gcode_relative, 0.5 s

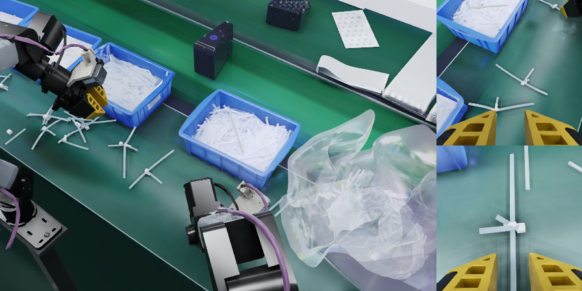R 266 -116 22, 67 -7 -74, -12 -99 -2, 22. L 242 260 184, 39 -63 -68, -85 -52 0, 20. Camera -191 -387 932, 51 39 -77, 60 -80 0

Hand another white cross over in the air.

T1 G91 G1 X-1.2 Y-2.3 Z-7.7 A-1.3 B1.0 C0.0 S22.9
T2 G91 G1 X0.0 Y0.0 Z0.0 A0.0 B0.0 C0.0 S19.9
